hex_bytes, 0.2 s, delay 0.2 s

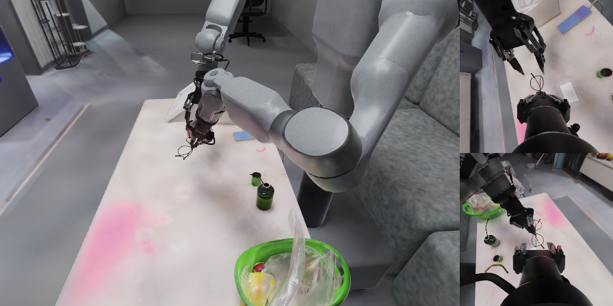R -118 480 782, -17 82 -55, -96 0 29, 66. L -128 527 722, -35 87 34, 87 44 -23, 3. Camera 713, 0 61 80, 100 0 0

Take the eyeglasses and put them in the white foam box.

7F680B8A1800800800406800800800800800800FFF
